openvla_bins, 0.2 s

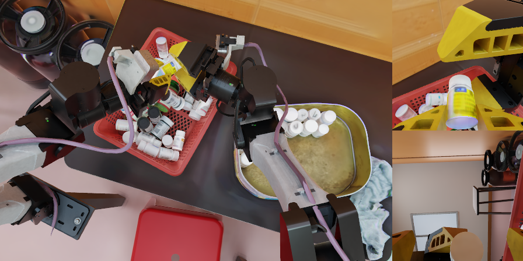R -39 -139 632, -87 -49 11, -1 23 97, 80. L -67 -116 624, 77 -47 42, 58 80 -17, 24. Camera 768, 1 -21 -98

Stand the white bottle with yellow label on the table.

129 130 129 129 127 128 147 128 128 128 128 128 128 51
